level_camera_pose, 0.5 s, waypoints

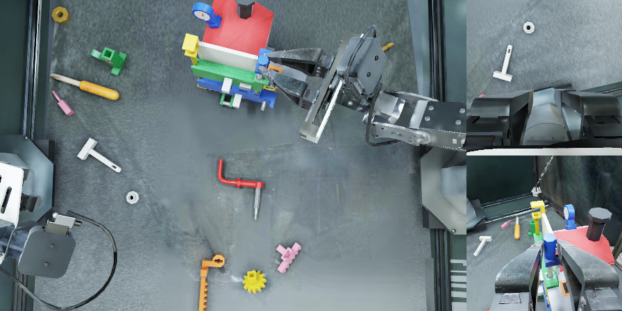R 45 471 167, -89 17 42, 42 1 91, 13. L -297 499 -47, 0 100 0, -27 0 -96, 22. Camera 719, -1 100 8, 100 1 0
R511618292411517542542501591013 L426625238500600500473500404022

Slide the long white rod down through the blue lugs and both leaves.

R511618292409517537538501592000
